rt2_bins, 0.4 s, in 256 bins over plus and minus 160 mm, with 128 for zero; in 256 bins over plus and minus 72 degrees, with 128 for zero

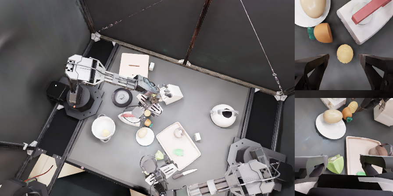R -149 -31 99, 65 31 -69, 71 -59 40, 56. L 62 101 37, -25 7 -97, 39 92 -4, 55. Camera -175 27 1064, 29 10 -95, 34 -94 1

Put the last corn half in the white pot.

0 128 128 128 128 128 128 0 128 128 128 128 128 128 0
